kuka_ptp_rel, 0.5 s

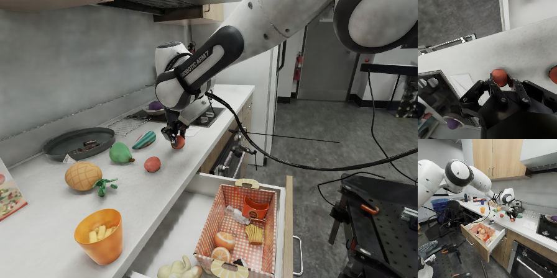R joints 12 51 -25 -76 11 134 0, 778 -120 235, 15 -20 -97, 18 97 -17, 41. Camera 382 468 577, 37 -82 -44, -92 -40 -4

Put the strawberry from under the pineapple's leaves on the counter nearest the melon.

PTP_REL {A1 -0.55, A2 1.29, A3 0.25, A4 1.61, A5 0.17, A6 -0.24, A7 0.01}
GRIP(0.9)
